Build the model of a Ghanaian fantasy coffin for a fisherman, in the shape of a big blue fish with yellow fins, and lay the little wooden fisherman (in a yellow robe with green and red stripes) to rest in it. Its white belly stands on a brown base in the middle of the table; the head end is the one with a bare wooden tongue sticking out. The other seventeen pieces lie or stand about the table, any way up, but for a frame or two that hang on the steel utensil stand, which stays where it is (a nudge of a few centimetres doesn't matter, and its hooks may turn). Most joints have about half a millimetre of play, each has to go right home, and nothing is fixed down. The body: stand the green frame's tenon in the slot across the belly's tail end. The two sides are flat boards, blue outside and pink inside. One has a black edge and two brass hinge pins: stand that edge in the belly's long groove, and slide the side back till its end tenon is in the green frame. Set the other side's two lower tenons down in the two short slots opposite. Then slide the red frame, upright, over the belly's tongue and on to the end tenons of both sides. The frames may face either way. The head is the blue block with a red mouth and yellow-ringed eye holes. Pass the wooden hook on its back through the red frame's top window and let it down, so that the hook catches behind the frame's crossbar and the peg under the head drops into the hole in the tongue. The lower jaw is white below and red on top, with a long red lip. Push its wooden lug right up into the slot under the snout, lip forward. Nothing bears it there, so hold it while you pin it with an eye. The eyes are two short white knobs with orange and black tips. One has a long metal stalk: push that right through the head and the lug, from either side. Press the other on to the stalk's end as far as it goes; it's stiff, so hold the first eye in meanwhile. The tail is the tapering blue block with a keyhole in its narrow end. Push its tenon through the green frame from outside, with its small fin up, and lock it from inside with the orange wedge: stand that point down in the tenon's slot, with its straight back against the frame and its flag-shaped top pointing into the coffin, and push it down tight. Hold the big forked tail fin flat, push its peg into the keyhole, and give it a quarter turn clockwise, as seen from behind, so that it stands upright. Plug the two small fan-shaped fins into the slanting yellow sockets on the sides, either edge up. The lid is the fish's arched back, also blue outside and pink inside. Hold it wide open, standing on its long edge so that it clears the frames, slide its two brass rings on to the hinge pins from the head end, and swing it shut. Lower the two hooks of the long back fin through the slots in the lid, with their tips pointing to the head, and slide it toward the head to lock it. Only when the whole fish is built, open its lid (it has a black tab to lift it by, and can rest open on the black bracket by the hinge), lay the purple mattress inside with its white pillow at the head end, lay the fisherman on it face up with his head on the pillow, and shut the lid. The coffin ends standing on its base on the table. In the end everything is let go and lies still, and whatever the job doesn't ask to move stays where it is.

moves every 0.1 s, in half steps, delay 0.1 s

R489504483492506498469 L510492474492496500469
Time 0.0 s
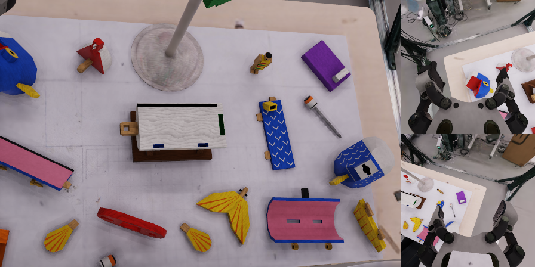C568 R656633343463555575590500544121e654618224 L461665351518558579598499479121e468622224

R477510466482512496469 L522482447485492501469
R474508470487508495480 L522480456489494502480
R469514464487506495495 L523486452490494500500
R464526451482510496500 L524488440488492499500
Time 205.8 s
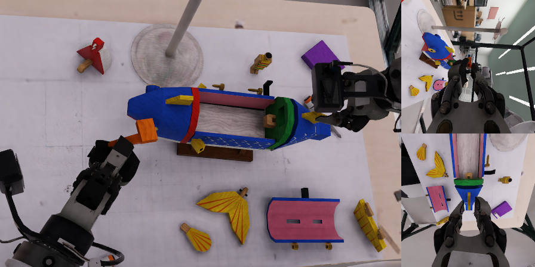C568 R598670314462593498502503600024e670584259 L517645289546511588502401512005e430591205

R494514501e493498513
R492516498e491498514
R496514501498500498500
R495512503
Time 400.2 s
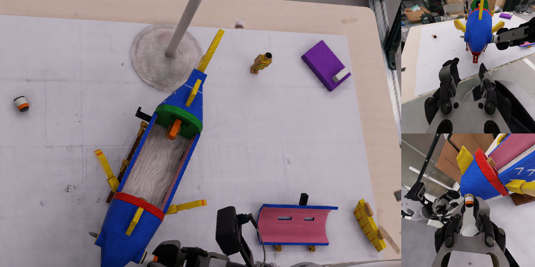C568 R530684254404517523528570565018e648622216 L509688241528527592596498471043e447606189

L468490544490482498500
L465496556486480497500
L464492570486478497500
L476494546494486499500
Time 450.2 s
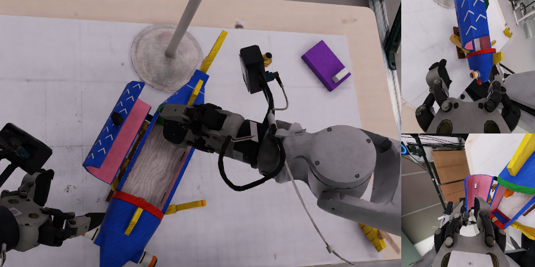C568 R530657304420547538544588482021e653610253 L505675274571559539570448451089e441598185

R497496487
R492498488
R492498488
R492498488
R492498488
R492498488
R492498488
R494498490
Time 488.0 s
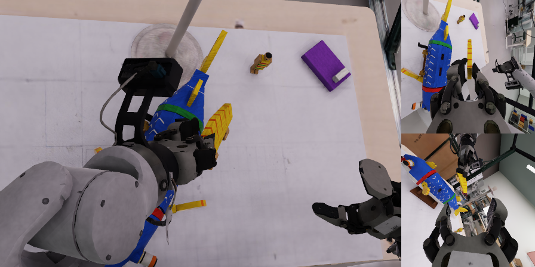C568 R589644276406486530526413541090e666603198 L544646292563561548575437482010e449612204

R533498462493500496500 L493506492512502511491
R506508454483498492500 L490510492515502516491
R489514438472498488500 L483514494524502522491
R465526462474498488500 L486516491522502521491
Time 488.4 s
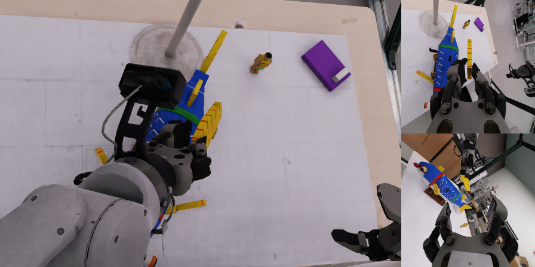C568 R593644267405494531522416550090e670594194 L541647292556561556582449474010e447610202

R449534499483498492500 L490518490518502518491
R440532522489500495500 L490516492517502516491
R461518518494500499500 L493512492510502510491
R464518523496500499500 L493514494510502510491
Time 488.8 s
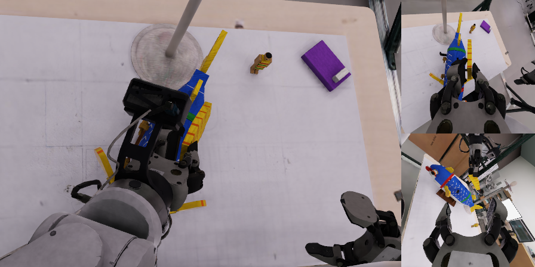C568 R585651266405503531516422560090e670594194 L538650291549560564587463467010e445608201

R458532534493500496500 L490516498515502514491
R448536540493500496500 L487522493517502518491
R467522528 L493516492510500512491
R471522530496500499500 L495516493510500510491
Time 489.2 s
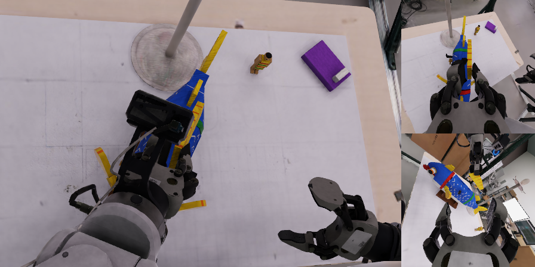C568 R575656272405506530515424564090e665603198 L536653291543557570590477463010e445607200

R463536537493500496500 L493518496515502514491
R455540545495502497500 L491524494517502516491
R471524530 L495516495510500510491
R472526533496500499500 L497516493507502508491
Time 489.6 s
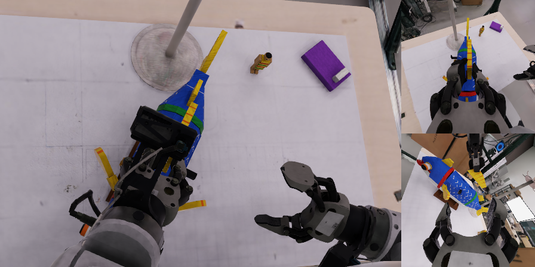C568 R568662279405509530514427567090e660611203 L534656290538553576591490461010e445608199

R469538540494500499500 L497514497510502510491
R460542551496502499500 L495520495512500513491
R474528533 L499512496507500506491
R476526534 L501514496
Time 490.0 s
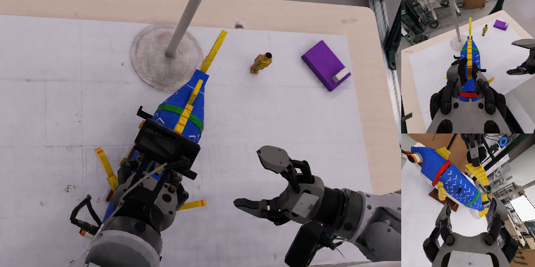C568 R562669286405510530513429569090e654618209 L533658290535550579592499460010e446608199

R476534536498500498500 L500516498
R473530537 L500518498
R479524530 L502514498
R488516518 L502508498
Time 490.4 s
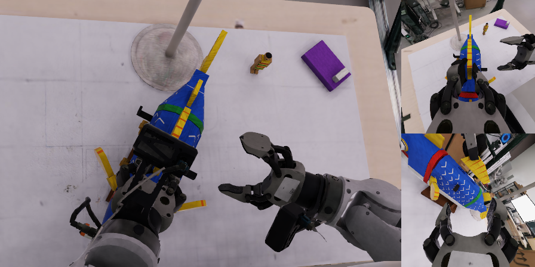C568 R558674292405511530513429569090e648622214 L533661290535550580592499460010e446609198

R489514514 L503504497
R491514514 L503502497
R491514514 L503502497
R491512512
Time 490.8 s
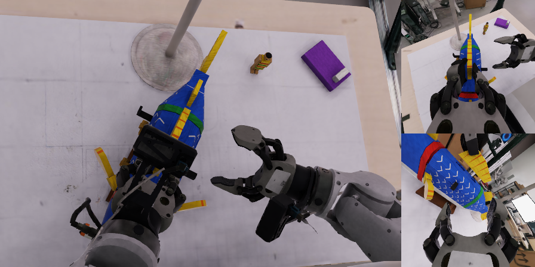C568 R556677296405511530513429569090e645624218 L533662290535550580592499460010e447609198

R492512510
R494512509
R494512509
R494510509
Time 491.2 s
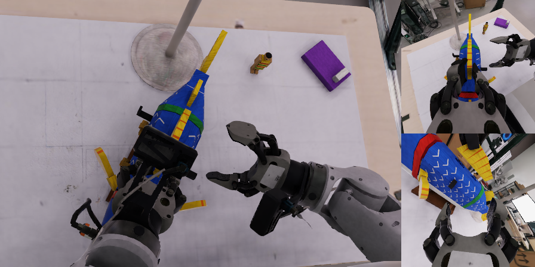C568 R554679298405511530513429569090e643625220 L534662290535550579592499460010e447609198

R495506505
R498504502
hold
hold
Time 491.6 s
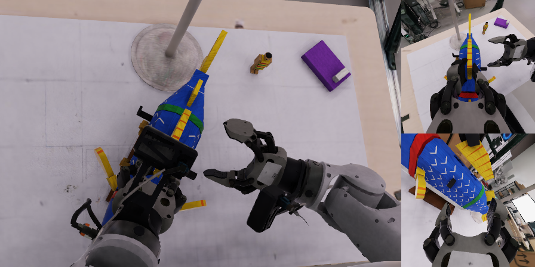C568 R554680299405511530513429569090e642626222 L534662290535550579592499460010e447609198

hold
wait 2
R499494506500490500500
R498488510500482500500
R498490520500480498500
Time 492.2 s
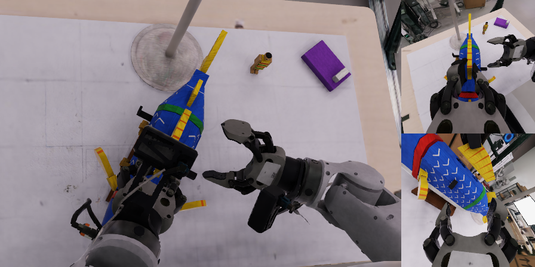C568 R553679299404511525510429570090e641626224 L534662290535550579592499460010e447609198

R498500520500482498500
R498502520500484500500
R499500514500490500500
R497504514500490498500
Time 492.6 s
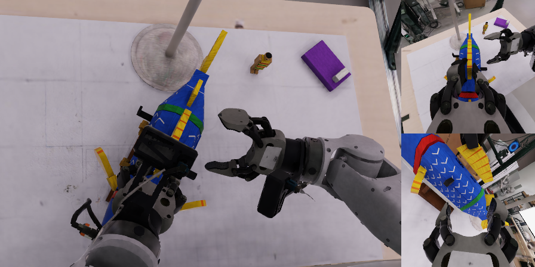C568 R552679302401511513501429571090e640625234 L534662290535550579592499460010e447609198

R496508509500486500500
R497508514500486500500
R498504510500492500500
R499500506
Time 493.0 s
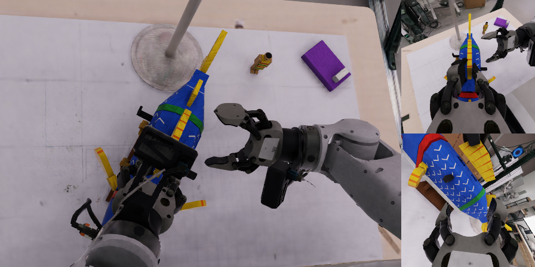C568 R552680303401511504495429570090e637625240 L534662290535550579592499460010e447609198

hold
hold
hold
L500500500498500502491
hold
